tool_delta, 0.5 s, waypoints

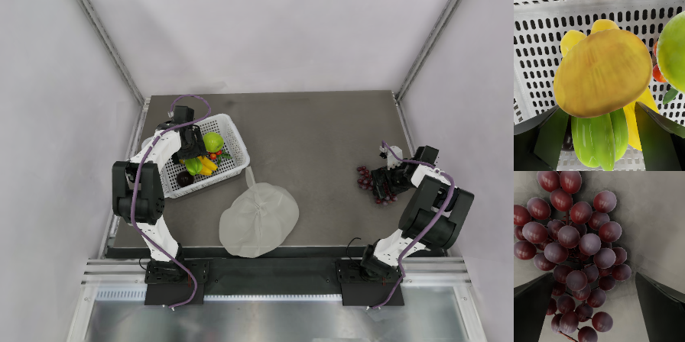R 437 937 450, -18 86 47, 94 0 35, 86. L -269 884 556, -14 91 40, 95 1 32, 69. Camera 963, -3 87 49, 100 3 0

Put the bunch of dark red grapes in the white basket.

R495497506500498501496 L500500500499501502501
